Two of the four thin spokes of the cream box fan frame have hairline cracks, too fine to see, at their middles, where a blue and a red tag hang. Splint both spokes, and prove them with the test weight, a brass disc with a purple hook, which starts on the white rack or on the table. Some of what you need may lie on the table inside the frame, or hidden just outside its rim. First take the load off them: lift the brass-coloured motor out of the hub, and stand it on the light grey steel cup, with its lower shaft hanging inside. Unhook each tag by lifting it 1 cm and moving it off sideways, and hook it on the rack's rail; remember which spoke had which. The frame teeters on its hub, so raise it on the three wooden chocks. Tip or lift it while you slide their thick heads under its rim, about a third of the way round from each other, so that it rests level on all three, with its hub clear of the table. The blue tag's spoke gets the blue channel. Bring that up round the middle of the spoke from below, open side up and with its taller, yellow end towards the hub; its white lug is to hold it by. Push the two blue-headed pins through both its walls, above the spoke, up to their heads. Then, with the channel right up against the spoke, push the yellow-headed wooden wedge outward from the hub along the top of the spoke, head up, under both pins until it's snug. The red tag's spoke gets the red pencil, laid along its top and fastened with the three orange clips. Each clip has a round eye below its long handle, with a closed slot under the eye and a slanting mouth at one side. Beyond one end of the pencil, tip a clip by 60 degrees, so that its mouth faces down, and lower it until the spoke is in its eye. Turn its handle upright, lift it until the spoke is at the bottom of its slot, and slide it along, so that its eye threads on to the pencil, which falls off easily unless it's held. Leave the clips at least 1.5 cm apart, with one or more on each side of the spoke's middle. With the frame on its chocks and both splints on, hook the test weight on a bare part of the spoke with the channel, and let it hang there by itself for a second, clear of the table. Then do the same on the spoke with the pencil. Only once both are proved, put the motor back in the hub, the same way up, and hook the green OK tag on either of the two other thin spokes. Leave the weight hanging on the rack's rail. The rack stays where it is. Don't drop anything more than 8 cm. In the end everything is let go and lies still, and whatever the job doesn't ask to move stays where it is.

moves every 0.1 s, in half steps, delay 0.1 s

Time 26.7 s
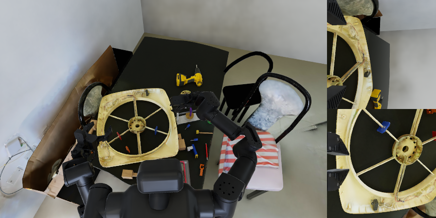C555 R503752428455586525475461589027e587710344 L404742400524527593597498475108e412768275

R470516463501474472500
R466516462503474472500
R468518465503474472500
R470520463501474472500
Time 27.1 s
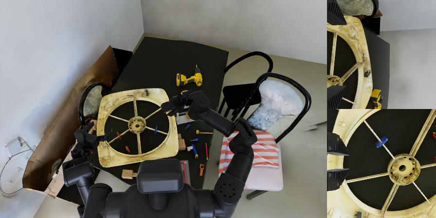C555 R496753420468592521451465580027e582706349 L404742400524527593597498475108e412768275

R470520465501474472500
R471522467501474474500
R473524469501476474500
R475528471503476472500
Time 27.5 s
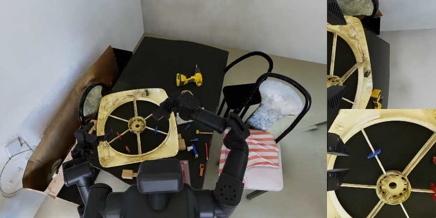C555 R488754413481597518430474567027e574702353 L404742400524527593597498475108e412768275

R473532469503474472500
R475536469501476472500
R481540475501478474500
R485540479503480478500e462478510
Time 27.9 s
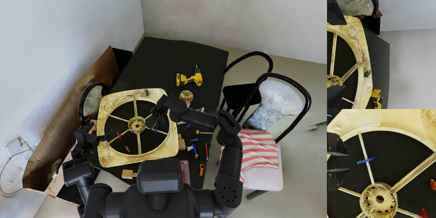C555 R482759407495598519415486550027e565699356 L404742400524527593597498475108e412768275

R493536486501486482500e470474509
R496528492501490484500
R500528496501494488500
R502528494500494490500
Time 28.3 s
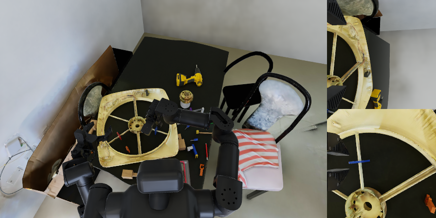C555 R479763404502598521409493541027e560696357 L404742400524527593597498475108e412768275

R504526494500496490500
R502524496500498492500e484482503
R502522496498496492500e484478503
R506520500500496490500
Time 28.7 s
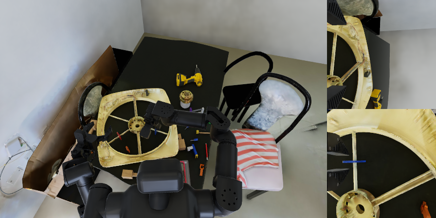C555 R478766403506597521406498535027e557694358 L404742400524527593597498475108e412768275

R506518500500500494500
R506516500
R508512502
R508512502
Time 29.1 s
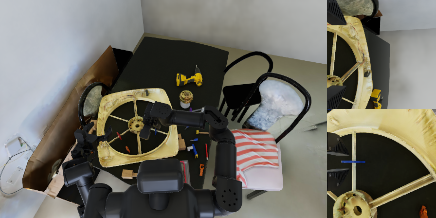C555 R477767402507597522406500534027e555693358 L404742400524527593597498475108e412768275

R510512502
R510512502
R506508502
R506508502
R506508502
R506508500
R506508500
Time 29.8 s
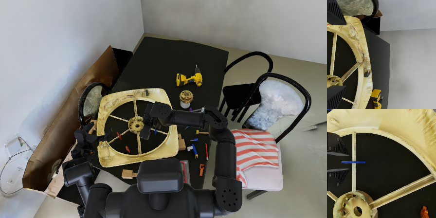C555 R478767403508597522406500534027e555693358 L404742400524527593597498475108e412768275

R504506500
R504504500
R504504500
R502504500
R502502500
R504502500
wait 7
R500508502
R500514506502500498500
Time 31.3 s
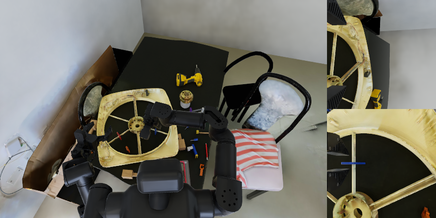C555 R478768403509597522406500535027e555694358 L404742400524527593597498475108e412768275

R502524510
R500528510502498500500
R502522508
R500520506
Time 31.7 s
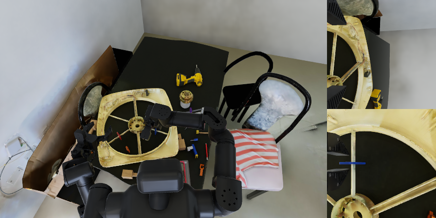C555 R479773405509597523406501535027e555695358 L404742400524527593597498475108e412768275

R500518506
R500518504502500500500e494498500
R498510502e496494500
R498508502
